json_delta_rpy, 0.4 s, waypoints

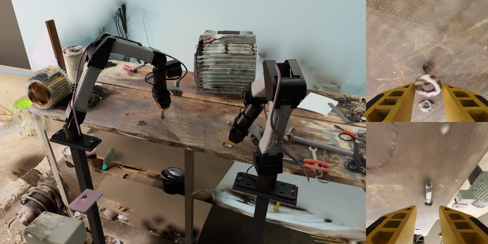R 193 -235 39, -3 41 -91, -100 -8 0, 27. L 301 126 65, 5 -2 -100, -67 -74 -2, 33. Camera -809 -422 735, 79 32 -52, 37 -93 -1

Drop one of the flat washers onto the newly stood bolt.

{"right": {"position": {"x": -0.1, "y": 0.0, "z": -0.1}}, "left": {"position": {"x": -0.3, "y": 1.6, "z": -12.8}, "rotation": {"roll": 1.6, "pitch": 1.8, "yaw": 0.0}, "grip": 0.29}}
